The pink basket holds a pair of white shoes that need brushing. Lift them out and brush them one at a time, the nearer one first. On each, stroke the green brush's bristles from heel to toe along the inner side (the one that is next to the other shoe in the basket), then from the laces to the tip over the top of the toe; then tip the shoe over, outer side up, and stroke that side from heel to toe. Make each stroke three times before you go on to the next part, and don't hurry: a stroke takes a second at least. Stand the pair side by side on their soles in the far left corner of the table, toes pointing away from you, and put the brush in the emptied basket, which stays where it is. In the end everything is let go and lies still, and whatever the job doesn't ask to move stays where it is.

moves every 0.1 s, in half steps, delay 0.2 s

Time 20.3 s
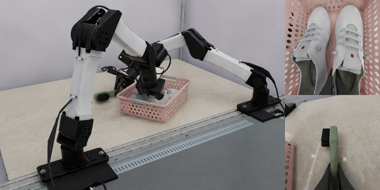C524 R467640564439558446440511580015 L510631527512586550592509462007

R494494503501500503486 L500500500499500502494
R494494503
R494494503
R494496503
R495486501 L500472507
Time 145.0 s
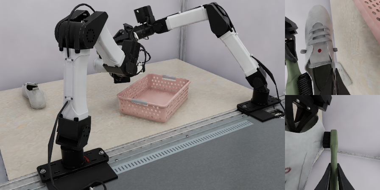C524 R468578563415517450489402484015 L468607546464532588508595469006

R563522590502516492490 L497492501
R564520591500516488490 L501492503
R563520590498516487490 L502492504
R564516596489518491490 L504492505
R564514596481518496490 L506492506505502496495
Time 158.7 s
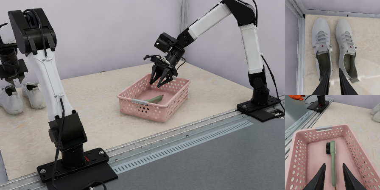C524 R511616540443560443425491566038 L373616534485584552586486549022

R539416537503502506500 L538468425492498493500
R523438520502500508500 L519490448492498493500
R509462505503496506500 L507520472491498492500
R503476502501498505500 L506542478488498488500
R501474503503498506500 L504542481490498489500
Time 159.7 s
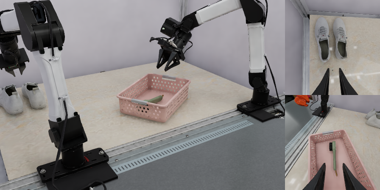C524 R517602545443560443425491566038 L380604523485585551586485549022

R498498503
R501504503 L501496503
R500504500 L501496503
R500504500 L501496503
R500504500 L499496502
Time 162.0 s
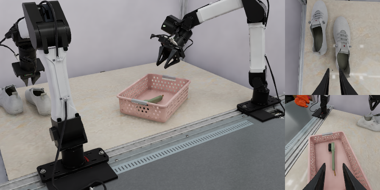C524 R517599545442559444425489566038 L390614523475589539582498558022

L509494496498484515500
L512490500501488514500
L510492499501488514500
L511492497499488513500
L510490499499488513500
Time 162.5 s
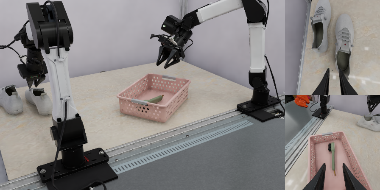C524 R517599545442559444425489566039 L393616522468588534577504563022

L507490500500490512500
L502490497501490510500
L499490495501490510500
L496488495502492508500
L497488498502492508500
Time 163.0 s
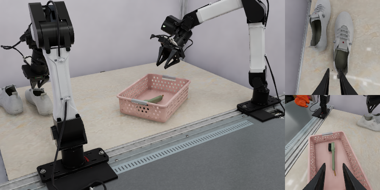C524 R517600545442559444425489566039 L395617522465588532576507565022

L497486498502494508500
L498486499502494508500
L498486499502496508500
L498490499503496506500
L497494498
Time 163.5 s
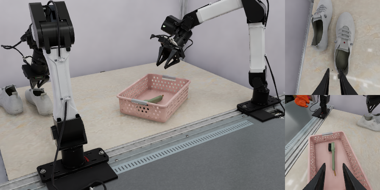C524 R517600545442559444425489566039 L395616522462587531575509566022

hold
hold
hold
hold
hold
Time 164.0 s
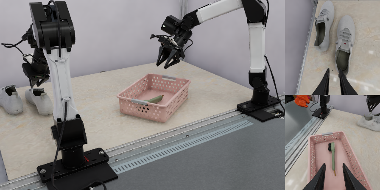C524 R517600545442559444425489566039 L394615522459586531573510567022

L495520509
L490538517503502499500
L484550523
L480564526
L480564526
L482558522
L485548517
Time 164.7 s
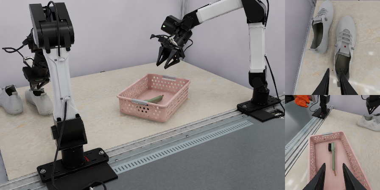C524 R517600545442559444425489566039 L393621525459585533573509568022

L488536509
L490534506
L490534501
L488538500495504497500
L489542498493502496500
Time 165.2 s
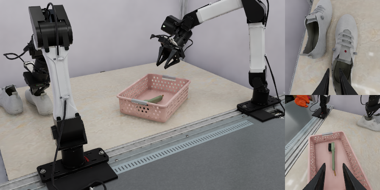C524 R517600545442559444425489566039 L391625527458584534573509568022

L489542498493502496500
L489540498494502494500
L490532497494502494500
L491528495496502495500
L493522496496502495500
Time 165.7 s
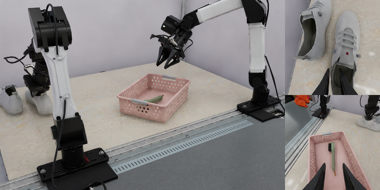C524 R517600545442559444425489566039 L391629528458585533573510568022

L495520497496504495500
L496522495496504495500
L496522495496504495500
L495518497
L498514499
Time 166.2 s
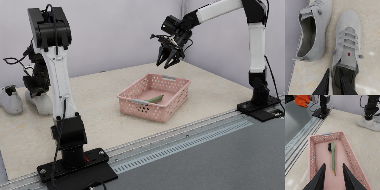C524 R517600545442559444425489566039 L390630528459585533573510567022

L500506500
hold
hold
hold
hold
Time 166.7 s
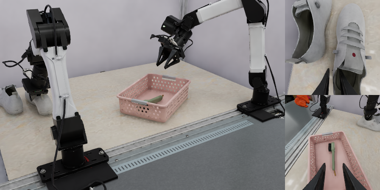C524 R517600545442559444425489566039 L390632527460586532574510566022

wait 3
L500498500500498500478
L500498500500498500478
L500496500500498500490
L502498501500500500493
L502498501500500500493
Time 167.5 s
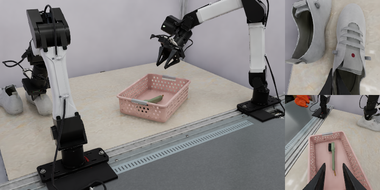C524 R517600545442559444425489566039 L390632527461586532574510566007

L502498501500500500493
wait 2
L498472503
L497444505503500502493
L496424507
L492404514509502505493
L483416529509504505493
L473432542509508505493
L460446556510510503493
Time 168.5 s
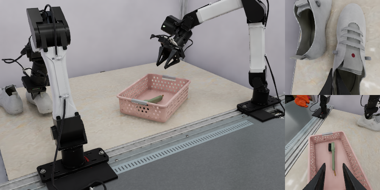C524 R517600545442559444425489566039 L390629526463588528575511566007

L453468560505512503493
L447484562503512502493
L449486563503512502493
L452482562510508506493
L454478561515506509493
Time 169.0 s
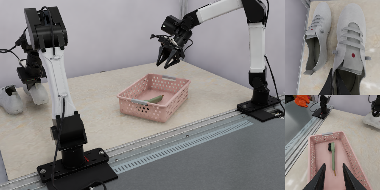C524 R517600545442559444425489566039 L383624534463588530577511563007

L466492545514504508493
L474498536514504508493
L479494532514502508493
L481492528514502508493
L484494523512502507493
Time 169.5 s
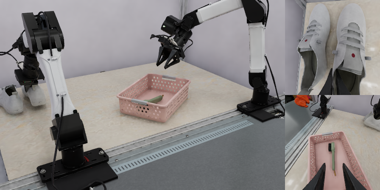C524 R517600545442559444425489566039 L379628539464588530578511561007

L487500518510502506493
L489506514509502505493
L490510513507502504493
L492510514507502504493
L492510514507502504493
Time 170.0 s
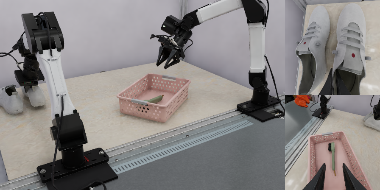C524 R517600545442559444425489566039 L378629540463588531578511561007

L492504514507502504493
L489498514509502505493
L489496514509502505493
L491496515509502505493
L492494514509502505493
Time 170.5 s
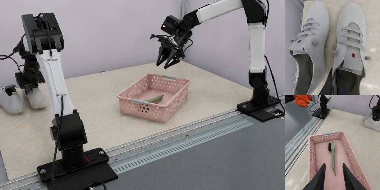C524 R517600545442559444425489566039 L379631540464588531578511561008

L490494513507502504493
L491494511507502504493
L494494510505502503493
L496496507
L498498503
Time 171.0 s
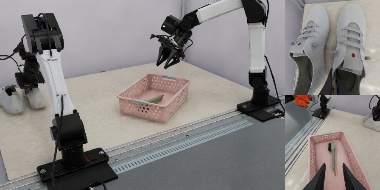C524 R517600545442559444425489566039 L378631541462587533579511561008

hold
hold
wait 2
L501500498501500498515
L501500498500500500515
L501500498500500500513
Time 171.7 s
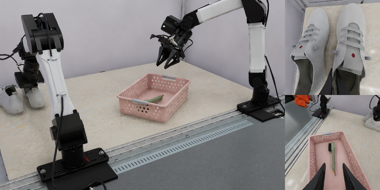C524 R517600545442559444425489566039 L377631542462586535579510561008

L504504493
L506506490495500497500
L506506490495500497500
L506506490495500497500
L506506490495500497500
L513464478495500497500
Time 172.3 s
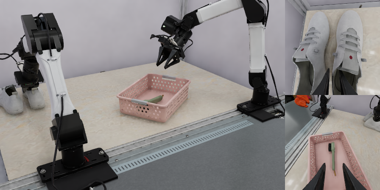C524 R517600545442559444425489566039 L377630543461585537579510561021

L520420466495500497500
L531390448
L535364441500500500500
L541364434505500503500
L548386422
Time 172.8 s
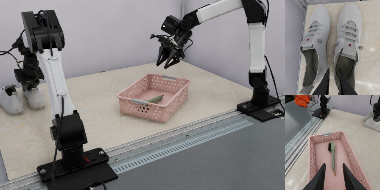C524 R517600545442559444425489566039 L380623537464587533579510560021

L538436439
L522472462
L508500486
L506512494
L502508497
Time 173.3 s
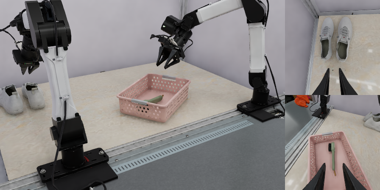C524 R517600545442559444425489566039 L386604527462585536579510561021

L501506498
L502506501
L500506500
L499504502
L499504502
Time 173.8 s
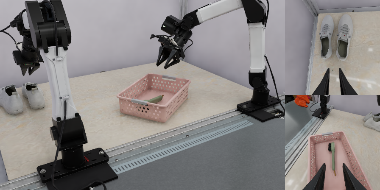C524 R517600545442559444425489566039 L386605527462586535579510561021

L499504502
L499504502
hold
hold
hold
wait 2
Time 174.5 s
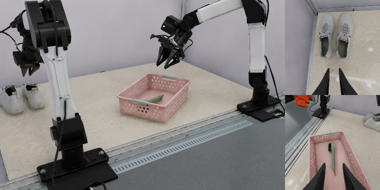C524 R517600545442559444425489566039 L386606527463586534579510561021

hold
hold
hold
hold
hold
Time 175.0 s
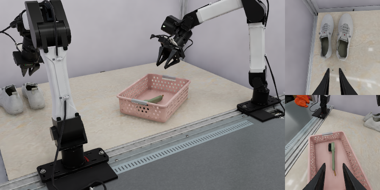C524 R517600545442559444425489566039 L386606527463586534579510561021

hold
hold
hold
hold
hold
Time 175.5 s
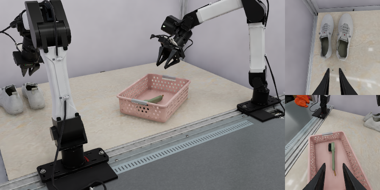C524 R517600545442559444425489566039 L386606527463586534579510561021

done
